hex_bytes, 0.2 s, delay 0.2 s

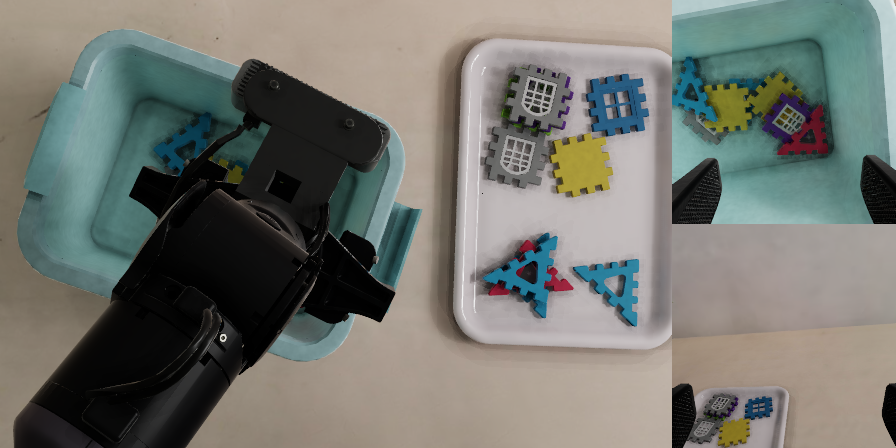R 381 504 -90, -7 12 99, 99 12 6, 100. L -2 581 24, 9 99 13, 89 -3 -45, 75. Camera 729, 7 100 5, 100 -7 0

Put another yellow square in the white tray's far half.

8008008008008008000007C77898C482880D7D03D8
